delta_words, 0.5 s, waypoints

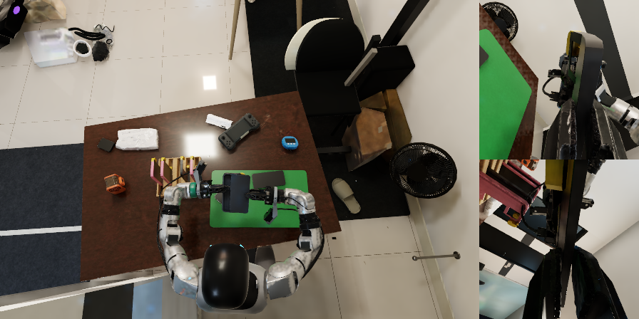R 21 943 214, -99 7 9, -11 -85 -52, 8. L -60 939 236, 99 -11 3, -7 -85 -52, 10. Camera 1151, -1 94 35, 100 1 0

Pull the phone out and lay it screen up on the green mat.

R right 64 near 4 tipaway 0 close 8 L left 1 down 1 tipaway 0 close 10
